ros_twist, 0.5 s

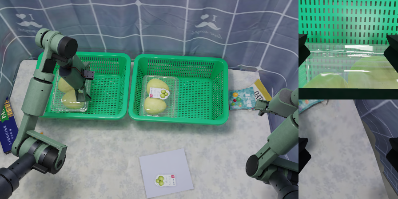R 446 -424 152, 14 -2 -99, -37 -93 -3, 75. L 578 192 62, 3 -22 -97, -100 0 -4, 75. Camera 17 -39 1180, 42 1 -91, 3 -100 0

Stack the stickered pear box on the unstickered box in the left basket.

right_twist: {linear: {x: 0.082, y: 0.081, z: 0.109}, angular: {x: -0.05, y: -0.14, z: 0.51}}
right_gripper: {position: 0.075}
left_twist: {linear: {x: -0.001, y: -0.026, z: 0.120}, angular: {x: 0.01, y: -0.01, z: -0.01}}
left_gripper: {position: 0.075}
